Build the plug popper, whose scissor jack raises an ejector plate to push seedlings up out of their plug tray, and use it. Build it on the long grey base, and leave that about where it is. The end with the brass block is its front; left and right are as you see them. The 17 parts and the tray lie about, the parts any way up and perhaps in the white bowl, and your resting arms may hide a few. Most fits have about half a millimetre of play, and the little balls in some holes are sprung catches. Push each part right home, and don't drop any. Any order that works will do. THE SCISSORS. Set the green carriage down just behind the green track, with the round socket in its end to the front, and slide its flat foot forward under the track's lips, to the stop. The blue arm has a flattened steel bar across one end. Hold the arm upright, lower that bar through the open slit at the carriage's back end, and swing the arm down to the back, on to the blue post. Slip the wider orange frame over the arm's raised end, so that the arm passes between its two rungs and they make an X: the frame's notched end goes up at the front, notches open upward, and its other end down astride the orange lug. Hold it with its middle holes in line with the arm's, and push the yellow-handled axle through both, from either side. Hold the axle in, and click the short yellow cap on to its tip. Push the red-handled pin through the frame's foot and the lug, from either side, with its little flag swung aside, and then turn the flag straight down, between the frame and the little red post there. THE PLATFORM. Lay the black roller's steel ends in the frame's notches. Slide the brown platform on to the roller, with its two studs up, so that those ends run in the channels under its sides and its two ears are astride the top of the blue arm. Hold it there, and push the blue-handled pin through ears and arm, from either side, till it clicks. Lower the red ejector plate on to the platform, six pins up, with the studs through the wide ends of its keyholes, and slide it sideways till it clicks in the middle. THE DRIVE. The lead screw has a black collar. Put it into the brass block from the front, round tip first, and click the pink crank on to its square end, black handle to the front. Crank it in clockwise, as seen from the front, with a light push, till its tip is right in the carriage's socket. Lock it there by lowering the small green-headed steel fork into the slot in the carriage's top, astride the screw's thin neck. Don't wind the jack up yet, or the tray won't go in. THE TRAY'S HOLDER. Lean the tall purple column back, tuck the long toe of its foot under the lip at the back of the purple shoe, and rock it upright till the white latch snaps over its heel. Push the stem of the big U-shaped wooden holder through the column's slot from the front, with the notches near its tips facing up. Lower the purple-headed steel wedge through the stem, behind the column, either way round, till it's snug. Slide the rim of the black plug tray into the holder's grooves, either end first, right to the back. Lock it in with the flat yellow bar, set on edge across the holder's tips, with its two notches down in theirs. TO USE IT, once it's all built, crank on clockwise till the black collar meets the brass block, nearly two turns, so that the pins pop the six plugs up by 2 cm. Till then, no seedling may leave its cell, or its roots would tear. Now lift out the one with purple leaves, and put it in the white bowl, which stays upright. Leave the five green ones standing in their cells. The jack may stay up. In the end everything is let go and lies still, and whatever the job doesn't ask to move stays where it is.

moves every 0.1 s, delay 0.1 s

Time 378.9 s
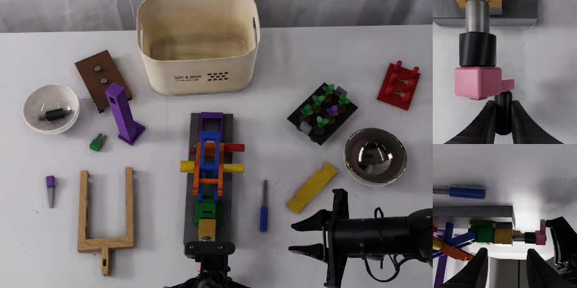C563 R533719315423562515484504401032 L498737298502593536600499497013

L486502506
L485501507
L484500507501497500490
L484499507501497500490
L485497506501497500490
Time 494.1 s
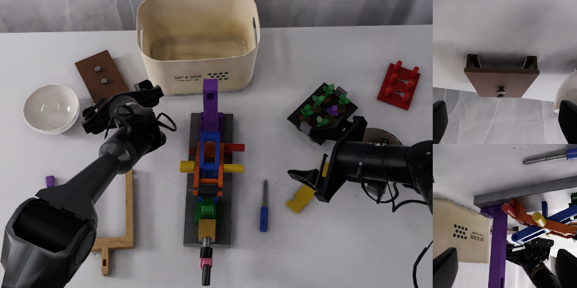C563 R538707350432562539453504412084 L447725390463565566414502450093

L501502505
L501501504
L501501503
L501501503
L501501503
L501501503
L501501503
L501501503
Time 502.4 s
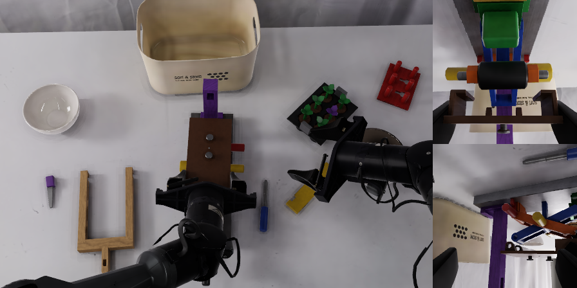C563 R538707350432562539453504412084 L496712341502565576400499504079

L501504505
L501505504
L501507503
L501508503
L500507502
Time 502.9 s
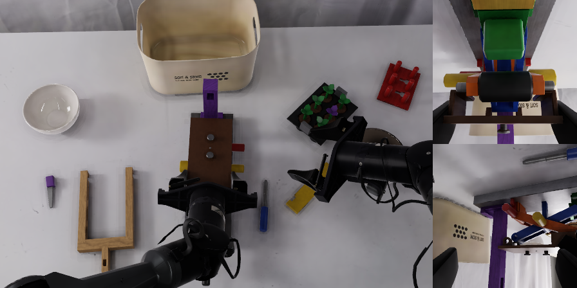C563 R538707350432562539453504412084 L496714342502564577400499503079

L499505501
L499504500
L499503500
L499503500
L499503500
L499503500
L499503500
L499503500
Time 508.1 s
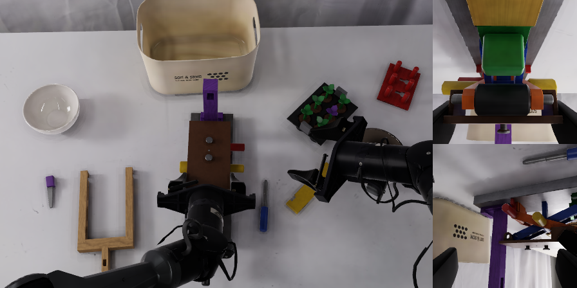C563 R538707350432562539453504412084 L496716342503564577400501502079

L499501498
hold
hold
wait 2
L499501496
L499501493
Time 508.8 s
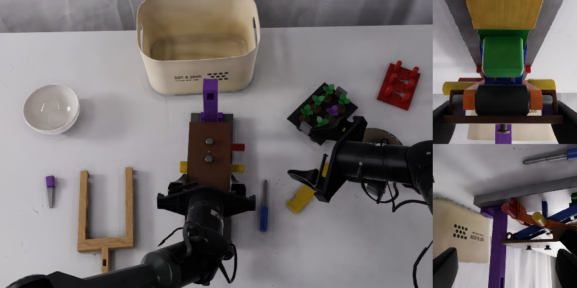C563 R538707350432562539453504412084 L496716341502564577400501502079

L499501491
L499501492
L500501495
L500500498
hold
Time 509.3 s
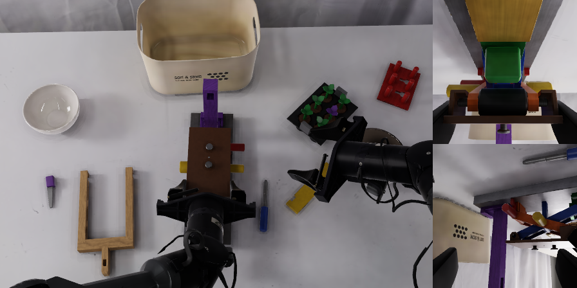C563 R538707350432562539453504412084 L496716339502564577400500502079

hold
hold
L500501500500500500514
L500500500500500500510
L500500500500500499505
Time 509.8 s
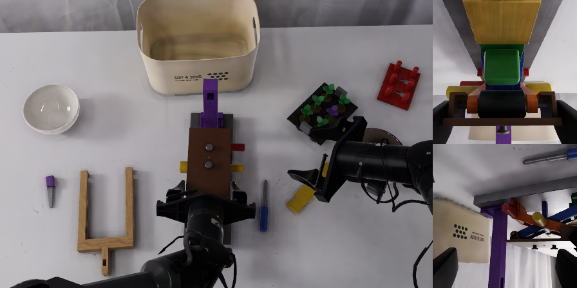C563 R538707350432562539453504412084 L496717338502564577400500503086

L501498502
L502497502
L503496503
L503496503
L503496503
L503495503
L503496503
L503496503
L503495503
L503495503
L503496503
L503496503
L503495503
L503496503
L503496503
L503495503
R500500500500500500460 L503483495500500498511
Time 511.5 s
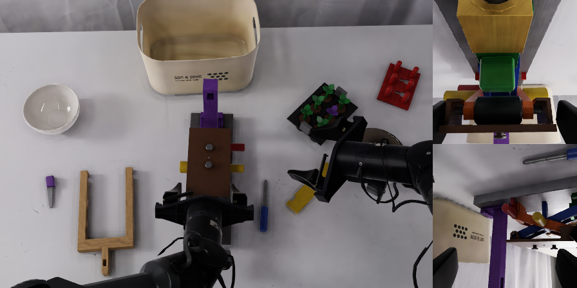C563 R538707350432562539453504412084 L495718338501564576400500502089

R500500500500500500460 L502470487500499498511
R500500500500500500460 L501464484500499498507
R500500500500500500476 L492472490497492494500
R500500500500500500488 L486482496494486490500
L483489499492482486500
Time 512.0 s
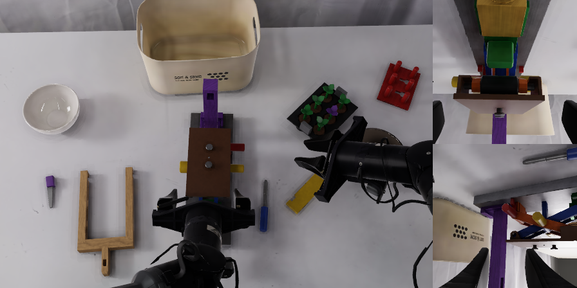C563 R538707350432562539453504412029 L494711332501567574400503498099

L481492501492481485500
L482493502492480484500
L483493502492479484500
L484494500491479484500
L485494499491479483500
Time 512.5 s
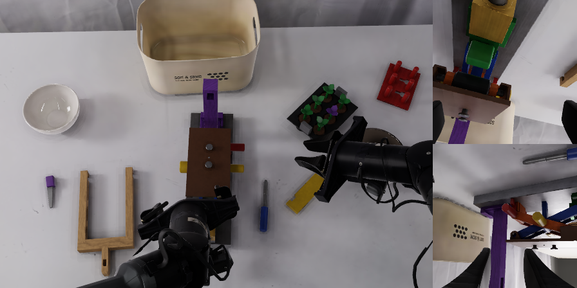C563 R538707350432562539453504412027 L487712330496576564406519472099

L488493499492479483500
L490493499492480483500
L491493498492480483500
L492493498492480483500
L494493497492479482500
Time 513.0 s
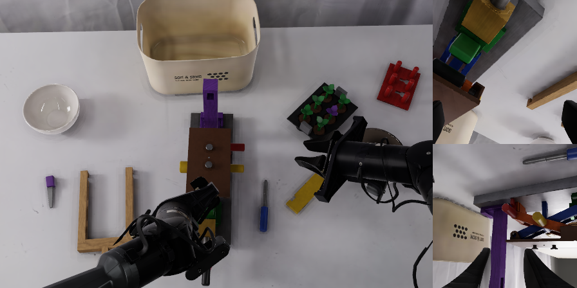C563 R538707350432562539453504412027 L482713327496585553422530445099

L495493497492479483500
L497493497491479483500
L498493497491480483500
L500492497491480483500
L501491498492480482500
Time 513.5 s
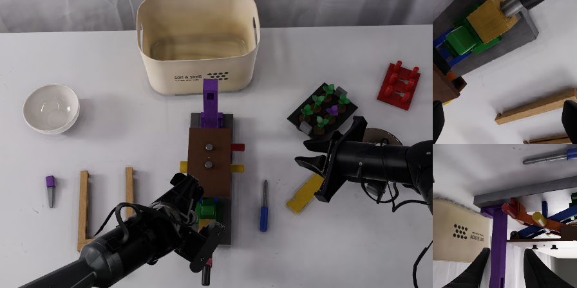C563 R538707350432562539453504412027 L479714324501591540447535423099

R494508491499494494500 L502491499492479483500
R487516483499488489500 L503490499492479483500
R484523476498483484500 L504491499491479483500
R484525473499482483500 L505490499491480483500
R488524473499482482500 L506490500491480483500
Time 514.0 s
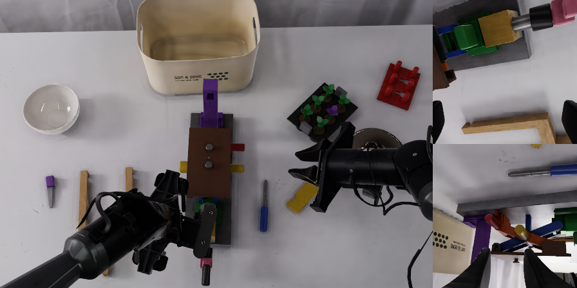C563 R534711345435569530465508407027 L479714321510595529477531408099

R491523474500481482500 L507489501491480483500
R494522476501481482500 L507489502491479484500
R495521477501481482500 L508488503491479484500
R497520479502481482500 L508488504491479484500
R499518480503481482500 L509487505491480483500
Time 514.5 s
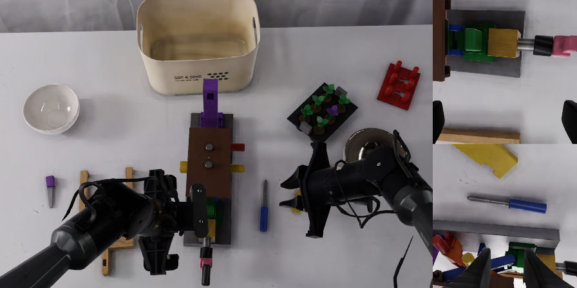C563 R530720334446583514494513401027 L480714319522595520508519402099

R501517482504481482500 L509487506491480483500
R502515484504481482500 L510487507491480484500
R502513486505481483500 L510487509491479484500
R503512488506481483500 L509488510490479484500
R503511490507480484500 L509488512490479484500
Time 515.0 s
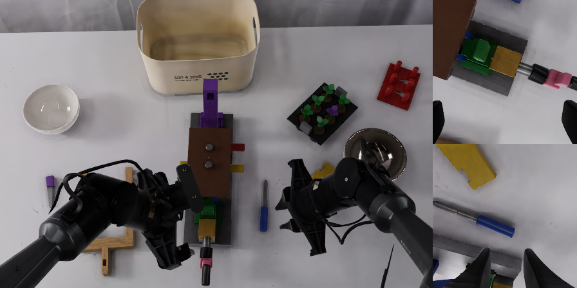C563 R530726326464593506524515404027 L484712319537592515536501407099

R504510492507480484500 L509489513490480485500
R503508494507480484500 L508490514489480485500
R503507495508480484500 L508490515489480485500
R503505497509480485500 L507489517489480485500
R502504499509479485500 L507489518489480485500
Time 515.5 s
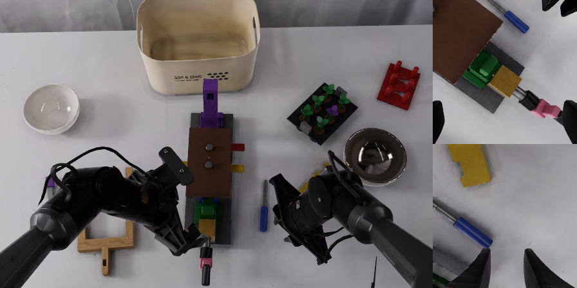C563 R531729322482598506553515416027 L486710322550586512557478421099

R501502501509479486500 L506488519490480485500
R500501502510479486500 L505488521490480485500
R498500504510479487500 L504488522490480485500
R497499504511479487500 L503489523489479485500
R495497506511479488500 L501489525489479485500
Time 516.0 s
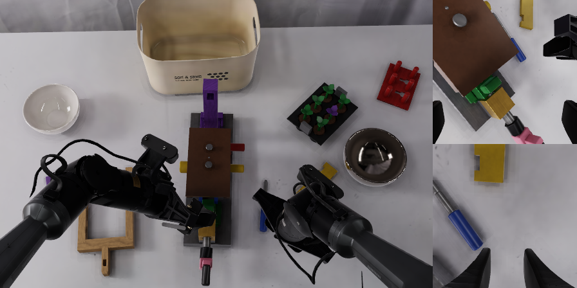C563 R531730321497599514577512437027 L488708327562577514569455443099

R494496506511479488500 L500489526490479485500
R492494507512478489500 L498489528490480485500
R490494507512478489500 L497489529490480485500
R488493508512478490500 L495490530490479485500
R486492508512478490500 L494489531490479485500
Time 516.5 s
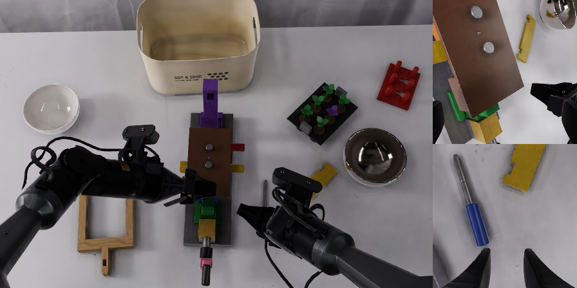C563 R528729323506596528593505463027 L488706335571567521570435471099

R485491507512478491500 L493489531491480486500
R485492506511481493500 L491491529493482488500
R486492505509484494500 L492491526495485490500
R490495504506489497500 L492492523496488491500
R495496503504494498500 L492493519497490493500
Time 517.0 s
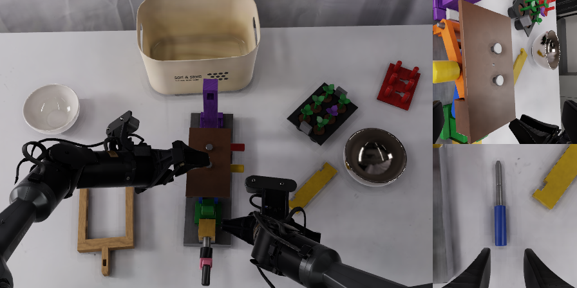C563 R523727324506591542599499488027 L486705343576558529562421496099

R497498503502497500500 L493493518498491494500
R497498502 L494492516498492494500
R497498501 L493493516498492494500
R497498501 L493493516498492495500
R497498501 L494493513499494496500
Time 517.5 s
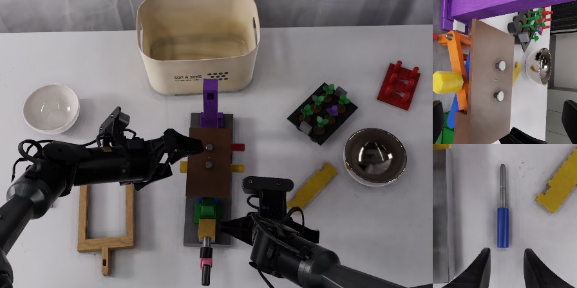C563 R523726324506590543599498490027 L484705347577554534556417506099

R497498501 L496493510501496498500
R497498501 L496494509502497499500
R498499501 L496494508502498499500
L496494508502498499500
L496494508502498499500
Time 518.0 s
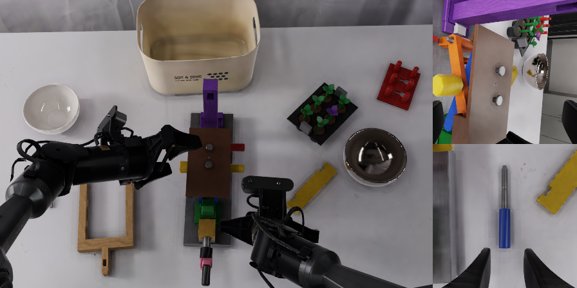C563 R522726325505590544600499491027 L484704348577553535554416509099

L497494508502498499500
L497494507
L497495507
L497495507
L497495507
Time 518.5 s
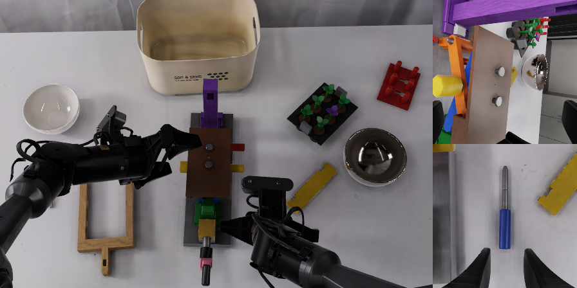C563 R522726325505590544600499491027 L484704348577553536553416510099

L497495507
L497495507
L497495506
L497495506
L497495506
L497495506
L498495506
L498495506
L499496505
L499496505
L499496505
L499496505
L499496505
L499496504
L499497503
L499498502
L499498501
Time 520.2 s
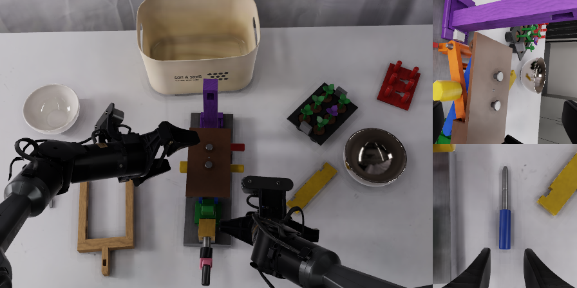C563 R522726325505590544600499491027 L483703349577552537553415509099

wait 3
R500511504
R500520508
R500526509500500499500
R502525508
R503521508
R503518507
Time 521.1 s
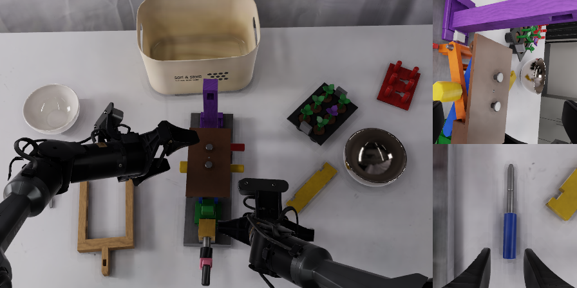C563 R521732327504589545600499493027 L483703349577552537553415509099

R504516506
R504515504
R504513504
R504513504
R504513504
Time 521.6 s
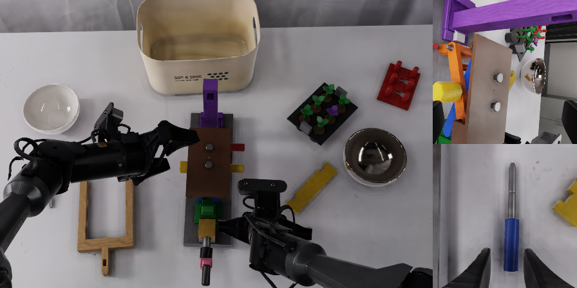C563 R521737329504589545600499493027 L483703349577552538553415509099

R504511503
R504509502
R504506501
R504505500
R504505500
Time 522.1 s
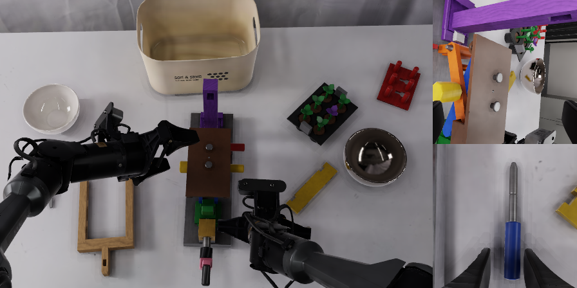C563 R521739330504589545600499493027 L483703349577552538553415509099

R504505500
R504505501
R504505500
R504504500
R504504500
R504505500
R503505500
R504504500
R503504500
R503504500
R503504500
R503504500
R504504500
R503504501
R502502501
R502502501
hold
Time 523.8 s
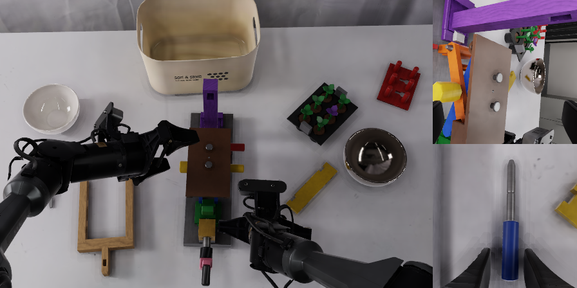C563 R522740330505589545600498492027 L483703349577552538553415509099

hold
hold
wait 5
R499499500500500500473
R499499500500500500473
R499499500500500500486
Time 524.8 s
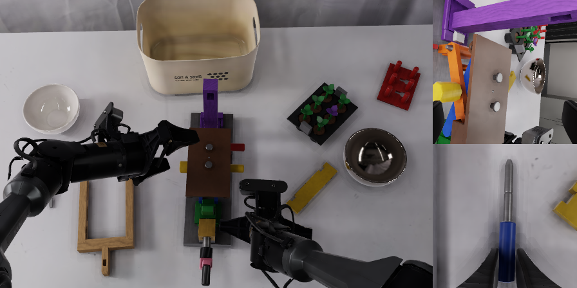C563 R522740330505589544600498492014 L483703349577552538553415509099

R499500500500500500488
R499500500500500500488
R499499500500500500488
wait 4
R500481501499498499490
R502462503499497499490
R509458510497490496490
R517463516495484494490
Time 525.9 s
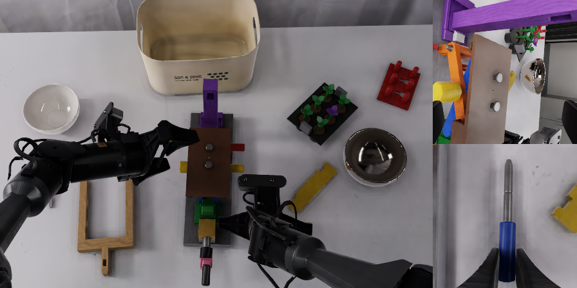C563 R522734331505590544600497495013 L483703349577552538553415509099

R521473519494479493490
R521477519494477493490
R517479518495476495490
R514479518496475496490
R512481517497475497490
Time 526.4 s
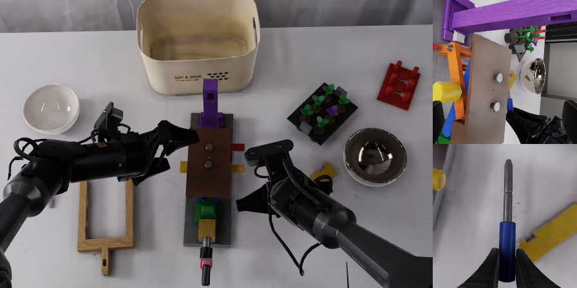C563 R529725339502593537597489523013 L483703349577552538553415509099

R510482518498475498490
R508485517499475499490
R507488516500475499490
R505492515500474500490
R504494515500474500490
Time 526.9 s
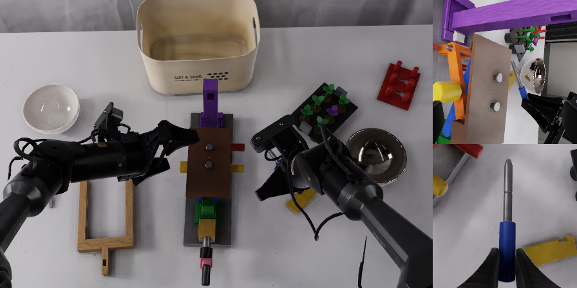C563 R532719347491594533582488555013 L483703349577552538553415509099

R502495515501475500490
R501495514502475501490
R500496514503475501490
R499497514503475502490
R498498513504475502490
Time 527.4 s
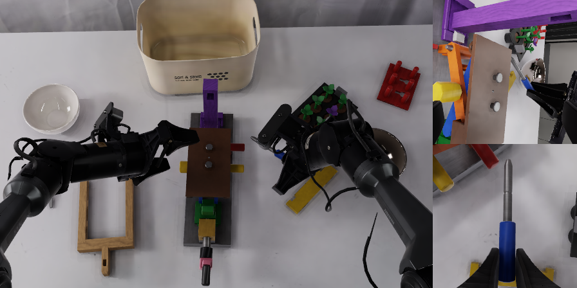C563 R533718353479593529558488581013 L483703349577552538553415509099

R498498513505476502490
R497499513506476503490
R496499513507476503490
R497499508505484502490
R497498507505486502490
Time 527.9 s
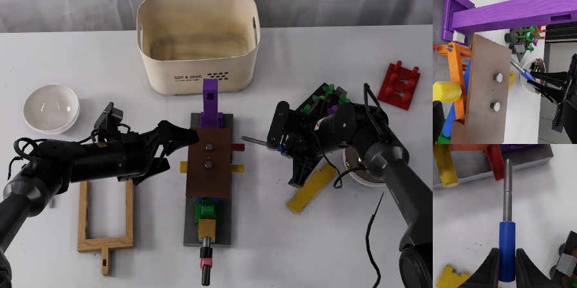C563 R532718358467591526529483594013 L483703349577552538553415509099

R497498507505487503490
R497499508505486503490
R497499508506486503490
R497499508506485503490
R496499507506485503490
